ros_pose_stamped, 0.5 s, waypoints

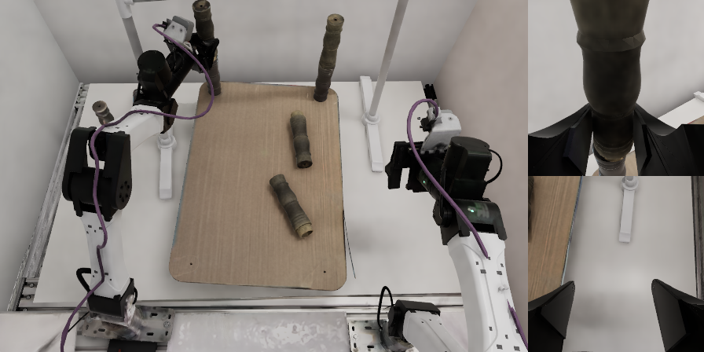R 306 -294 256, 85 12 -51, 14 -99 -1, 80. L 615 165 297, 87 -45 21, -46 -89 -1, 36. Camera -141 -3 961, 50 1 -87, 5 -100 1
right_pose: {position: {x: 0.3060, y: -0.2939, z: 0.2563}, orientation: {x: -0.868, y: -0.059, z: -0.493, w: 0.037}}
right_gripper: {position: 0.0798}
left_pose: {position: {x: 0.6146, y: 0.1645, z: 0.2975}, orientation: {x: 0.611, y: -0.151, z: 0.756, w: 0.182}}
left_gripper: {position: 0.0359}

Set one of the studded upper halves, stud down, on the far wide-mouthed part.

right_pose: {position: {x: 0.3058, y: -0.2938, z: 0.2562}, orientation: {x: -0.867, y: -0.059, z: -0.493, w: 0.037}}
right_gripper: {position: 0.0801}
left_pose: {position: {x: 0.6204, y: 0.1645, z: 0.2851}, orientation: {x: 0.620, y: -0.148, z: 0.748, w: 0.186}}
left_gripper: {position: 0.0000}
